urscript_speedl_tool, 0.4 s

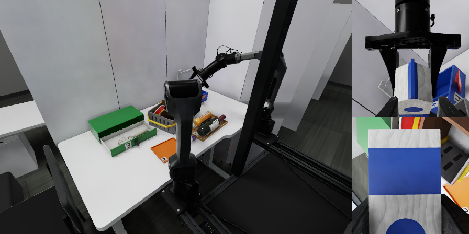R 87 403 960, -78 60 -18, 62 73 -28, 46. L 73 372 835, 38 3 93, 61 74 -28, 29. Camera 662, 0 54 84, 100 0 0

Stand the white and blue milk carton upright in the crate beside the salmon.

speedl(in_tool([0.000, 0.000, 0.000, 0.00, 0.00, 0.00]), a=5) # right
rq_move(255) # right
speedl(in_tool([0.002, -0.004, 0.073, 0.00, 0.02, -0.03]), a=5) # left
rq_move(178) # left
